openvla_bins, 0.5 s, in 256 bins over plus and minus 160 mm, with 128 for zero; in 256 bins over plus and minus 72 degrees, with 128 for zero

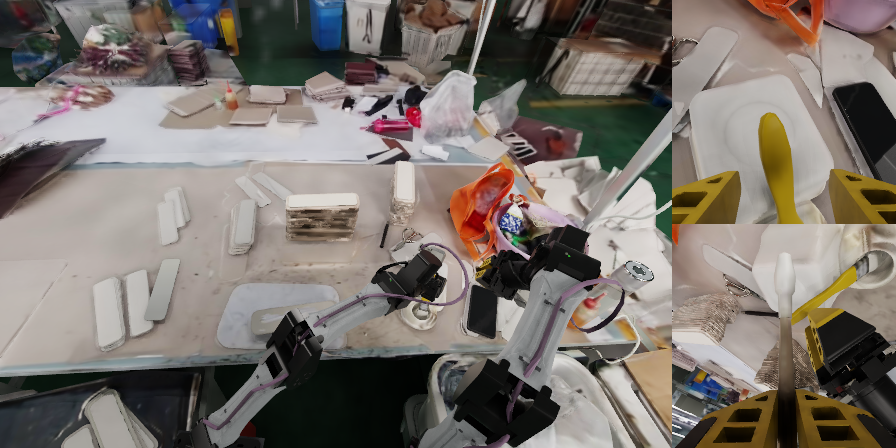R 349 117 708, -25 11 96, -55 80 -24, 9. L 270 151 849, 60 -2 80, 75 35 -55, 44. Camera 879, 2 -68 -73

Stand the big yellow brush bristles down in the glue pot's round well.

95 152 171 111 100 158 0 60 151 79 141 147 137 228
